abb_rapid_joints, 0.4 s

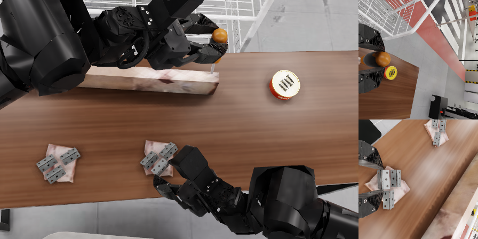R joints -15 -62 58 -135 -66 41 -28, 317 -99 80, 46 41 -79, 68 -73 1, 39. L joints -65 20 -62 -98 64 53 -5, 508 -185 334, 29 -80 -52, -94 -34 -1, 30. Camera 154 3 976, 30 -15 -94, -7 -99 14
T_ROB_R: MoveAbsJ [-15.2,-61.8,57.6,-134.5,-65.6,41.3,-28.4], vmax, fine, tool0;
T_ROB_R: g_MoveTo 39.4;
T_ROB_L: MoveAbsJ [-65.2,20.0,-61.7,-97.5,63.6,53.0,-5.3], vmax, fine, tool0;
T_ROB_L: g_MoveTo 30.3;

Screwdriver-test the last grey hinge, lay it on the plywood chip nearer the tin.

T_ROB_R: MoveAbsJ [-15.1,-61.5,58.0,-134.0,-65.2,41.1,-28.1], vmax, fine, tool0;
T_ROB_R: g_MoveTo 30.4;
T_ROB_L: MoveAbsJ [-65.3,20.0,-61.8,-97.5,63.7,52.9,-5.3], vmax, fine, tool0;
T_ROB_L: g_MoveTo 15.4;
